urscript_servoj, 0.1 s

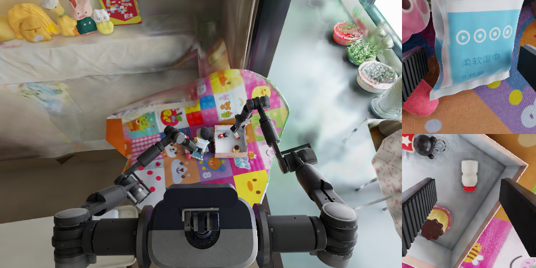R joints -43 88 71 -50 15 85 -17, 659 -218 115, 17 4 -98, 49 -87 5, 56. L joints -120 -100 136 -60 -30 70 -16, 546 35 35, 5 -40 -92, -45 -83 33, 74. Camera -98 -9 1417, 49 1 -87, -1 -100 -2
servoj([-0.7490, 1.5394, 1.2462, -0.8761, 0.2580, 1.4876, -0.2937]) # right
rq_move(65) # right
servoj([-2.0902, -1.7405, 2.3765, -1.0484, -0.5228, 1.2154, -0.2706]) # left
rq_move(2) # left

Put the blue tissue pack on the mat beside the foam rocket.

rq_move(59) # right
servoj([-2.1028, -1.7388, 2.4096, -1.0050, -0.5368, 1.1783, -0.2773]) # left
